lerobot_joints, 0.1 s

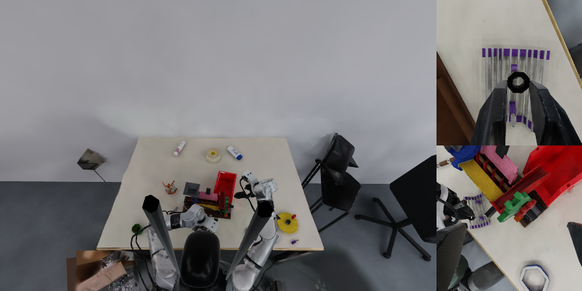R joints -123 -56 87 52 49 63 91, 348 -142 263, 17 60 -78, 68 -64 -35, 82. L joints -84 46 -68 -18 -14 50 -72, 226 17 75, -14 -26 -95, -90 44 1, 19. Camera -49 -47 1061, 65 3 -76, 6 -100 1
{"right_j1.pos": -122.7, "right_j2.pos": -56.4, "right_j3.pos": 87.2, "right_j4.pos": 52.0, "right_j5.pos": 49.3, "right_j6.pos": 63.1, "right_j7.pos": 91.2, "right_grip.pos": 100, "left_j1.pos": -84.1, "left_j2.pos": 45.6, "left_j3.pos": -68.0, "left_j4.pos": -17.9, "left_j5.pos": -14.0, "left_j6.pos": 50.1, "left_j7.pos": -71.6, "left_grip.pos": 22}

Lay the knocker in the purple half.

{"right_j1.pos": -122.7, "right_j2.pos": -56.4, "right_j3.pos": 87.2, "right_j4.pos": 52.0, "right_j5.pos": 49.3, "right_j6.pos": 63.1, "right_j7.pos": 91.2, "right_grip.pos": 100, "left_j1.pos": -83.8, "left_j2.pos": 45.1, "left_j3.pos": -68.4, "left_j4.pos": -17.7, "left_j5.pos": -13.6, "left_j6.pos": 50.5, "left_j7.pos": -71.0, "left_grip.pos": 0}
